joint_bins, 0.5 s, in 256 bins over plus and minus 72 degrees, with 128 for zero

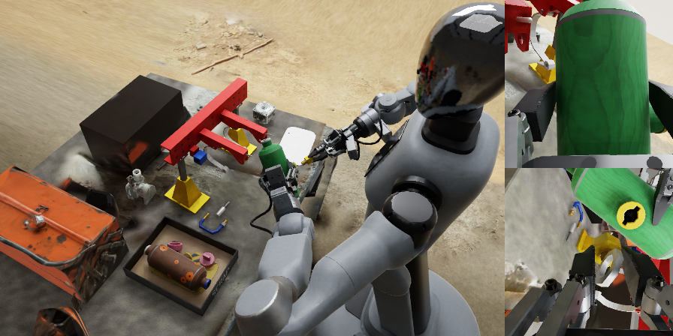R joints -127 17 54 136 -38 13 0, 314 -101 212, 54 76 -35, 30 22 93, 24. L joints 155 25 -81 -132 -80 -24 -14, 392 2 236, 58 -79 -21, -72 -61 33, 76. Camera 40 778 1189, 32 -58 -75, -87 -49 1

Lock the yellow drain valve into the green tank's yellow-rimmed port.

132 129 108 126 119 123 154 0 128 128 128 128 128 128 128 90
